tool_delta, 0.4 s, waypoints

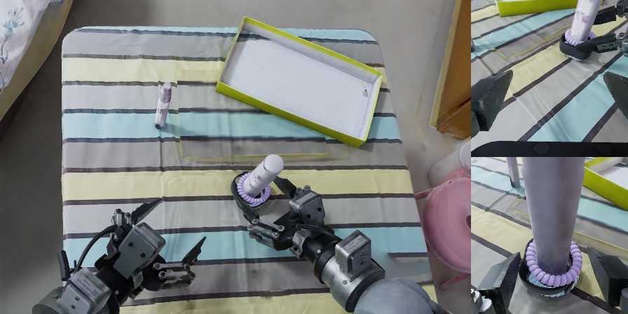R 194 811 258, -48 51 71, 81 -6 59, 66. L 71 769 189, 59 44 68, 77 -5 -64, 84. Camera 850, 18 92 35, 98 -19 0

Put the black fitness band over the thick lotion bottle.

R503499490500500500505 L500500500500500500501
